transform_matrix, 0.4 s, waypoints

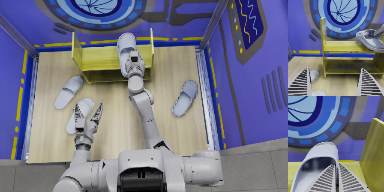R 628 20 310, 87 1 -50, 1 -100 0, 3. L 333 264 308, 92 1 -38, 0 -100 -1, 119. Camera 27 -14 1398, 30 0 -95, -4 -100 -1
right matrix: 0.499 0.010 0.867 0.628 0.002 -1.000 0.011 0.020 0.867 -0.004 -0.499 0.310; gripper: 0.003
left matrix: 0.383 0.004 0.924 0.333 -0.005 -1.000 0.006 0.264 0.924 -0.007 -0.383 0.308; gripper: 0.119

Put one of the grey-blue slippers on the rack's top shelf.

right matrix: 0.497 0.010 0.868 0.629 0.005 -1.000 0.009 0.018 0.868 0.000 -0.497 0.305; gripper: 0.000
